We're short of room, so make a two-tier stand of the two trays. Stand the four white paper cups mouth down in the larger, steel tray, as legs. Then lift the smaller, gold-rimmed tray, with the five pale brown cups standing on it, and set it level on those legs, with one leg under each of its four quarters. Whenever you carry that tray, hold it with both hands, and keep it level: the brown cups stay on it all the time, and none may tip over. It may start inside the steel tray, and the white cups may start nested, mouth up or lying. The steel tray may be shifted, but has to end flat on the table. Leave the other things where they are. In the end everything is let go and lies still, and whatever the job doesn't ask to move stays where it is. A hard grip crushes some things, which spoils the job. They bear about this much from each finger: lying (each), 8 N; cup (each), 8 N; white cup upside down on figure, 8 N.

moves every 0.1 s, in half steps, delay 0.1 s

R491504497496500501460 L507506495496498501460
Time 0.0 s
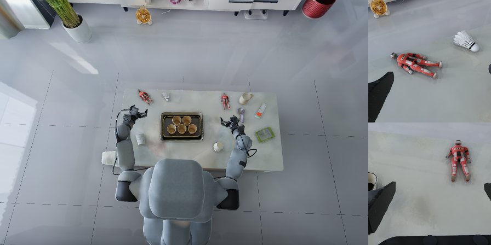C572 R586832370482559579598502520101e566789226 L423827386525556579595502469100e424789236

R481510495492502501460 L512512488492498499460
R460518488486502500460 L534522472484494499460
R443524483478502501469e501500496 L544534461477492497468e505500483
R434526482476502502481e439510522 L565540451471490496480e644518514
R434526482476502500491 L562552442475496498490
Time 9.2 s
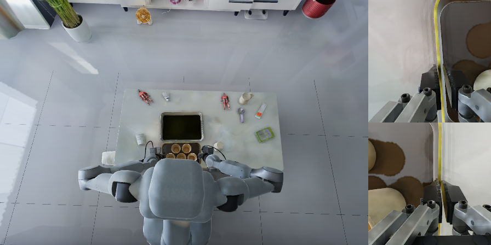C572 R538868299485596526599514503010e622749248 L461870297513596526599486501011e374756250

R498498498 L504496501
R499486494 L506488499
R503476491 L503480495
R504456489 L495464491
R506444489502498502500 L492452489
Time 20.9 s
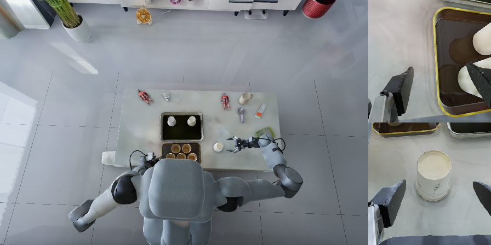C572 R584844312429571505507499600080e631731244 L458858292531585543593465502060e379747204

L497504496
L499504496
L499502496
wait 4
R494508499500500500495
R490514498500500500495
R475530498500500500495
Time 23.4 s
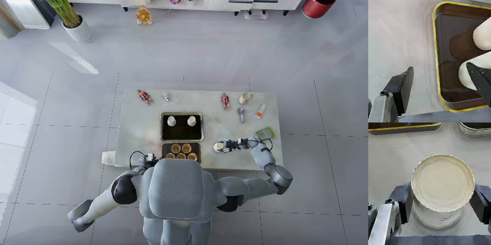C572 R571859312430571504507500600058e626743247 L458859291531585542594465501060e379747204

hold
hold
R500492500500500500495
R500486500500500500508
R500458500
R500434502
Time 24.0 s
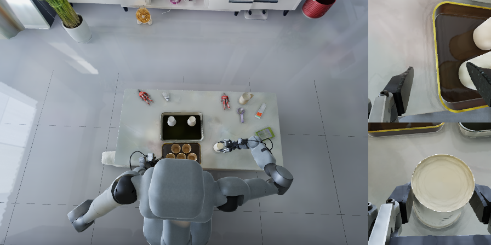C572 R571857312430571504507501600058e627741246 L458859291531585542594465501060e379747204

R497412505
R490404504
R461416512502502502500
R435434522
R399458528502502502500
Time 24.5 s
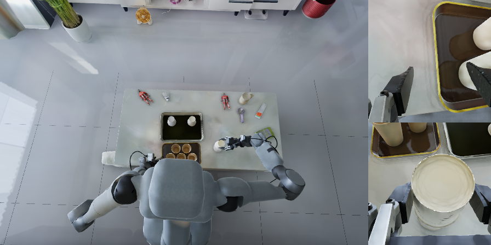C572 R568838314430571506509501600058e632730242 L458859291531585542594465501060e379747204

R387476538502506502500
R374490536501504504500e480554517
R376496536500504502500e473564522
R376500538
R376504536500504502500
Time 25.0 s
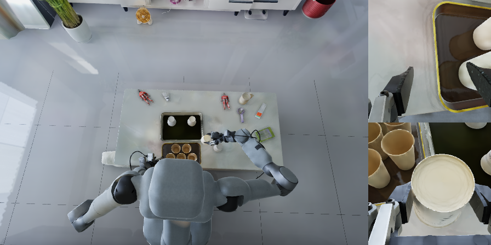C572 R540835323430571509514501599058e627739246 L458859291531585542594465501060e379747204

R375508540
R376514538502504502500
R379518539502504502500e437576540
R382522537500504500500e429576539
R383524539498506500500
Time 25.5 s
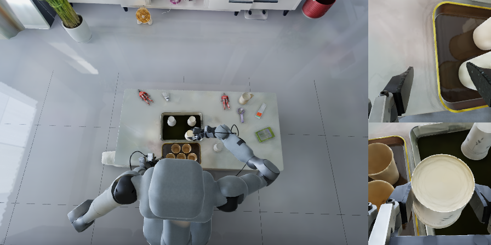C572 R508838333430571512518500598058e614757257 L458859291531585542594465501060e379747204

R385530538500506500500
R389538540500506500500
R394548537498508500500
R425560528500506500500
R452568518500504498500
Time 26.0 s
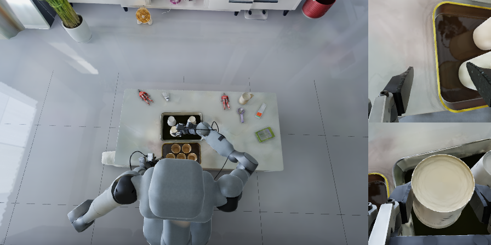C572 R479847343430570516523501597058e594771268 L458859291531585542594465501060e379747204

R485566510
R496554501e471520494
R506538499e484514490
R501522496
R502508500
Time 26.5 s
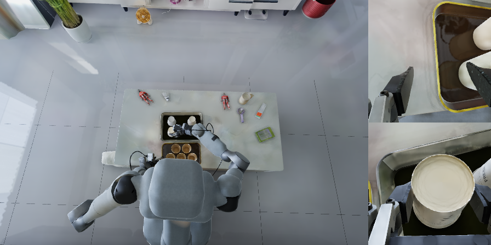C572 R475859344431571517525501597058e585776269 L458859291531585542594465501060e379747204

hold
hold
hold
R500502498500500500523
R500502500500500500523
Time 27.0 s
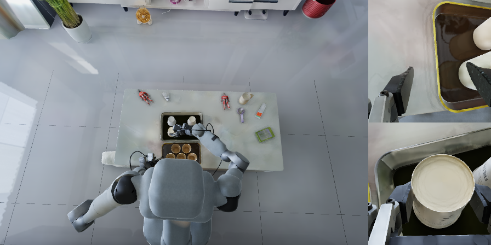C572 R475860344431571517525501597061e585776269 L458859291531585542594465501060e379747204

R502498500500500500517
R502496500
R514478496
R527462494
R547446489
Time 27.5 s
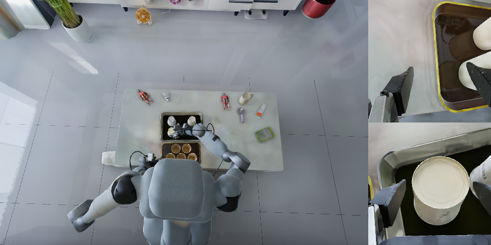C572 R477858344432571517525501597080e588775268 L458859291531585542594465501060e379747204

R558440483
R583460473500496502500
R598476468500494502500
R614494464500494500500
R616494464e560462446
